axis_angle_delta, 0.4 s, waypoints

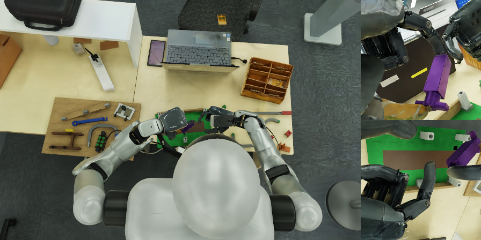R 344 -38 193, -49 71 -51, 78 62 11, 32, tips 27 107 127, 18 145 136, 2 107 74, -19 110 78, -39 109 74. L 343 35 193, 29 -27 -92, -54 75 -39, 61, tips 55 -99 122, 64 -168 128, 28 -105 67, 7 -114 72, -12 -119 68. Camera -21 46 1323, 33 1 -94, 3 -100 0

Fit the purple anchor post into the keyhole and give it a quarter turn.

right position: 1.9 3.2 2.1; rotation: 0.79 -0.17 -0.59 0.9; gripper: 3.1
left position: 0.0 0.0 0.0; rotation: -0.29 0.82 0.49 0.1; gripper: 1.8; thumb: 0.0 0.0 0.0
